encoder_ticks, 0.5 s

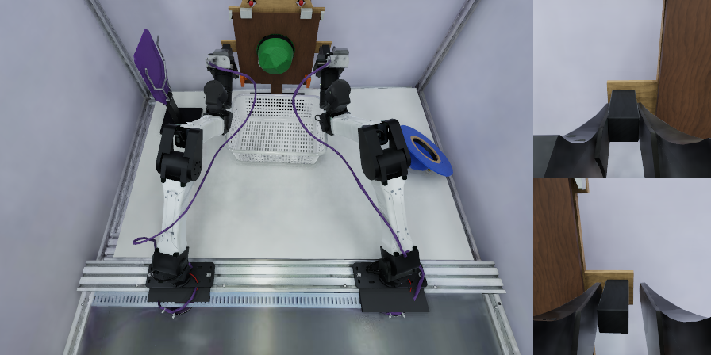R joints 17 139 100 71 16 -9, 655 -155 268, 87 -3 49, -3 -100 -1, 39. L joints -14 141 102 68 -10 7, 669 178 261, 88 -3 48, -2 -100 -2, 24. Camera -117 18 842, 47 4 -88, 0 -100 -4
2241,3633,3185,2852,2234,1945,39,1884,3650,3203,2823,1931,2123,24

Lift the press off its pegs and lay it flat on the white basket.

2242,3622,3164,2843,2233,1939,38,1884,3650,3203,2823,1931,2123,0
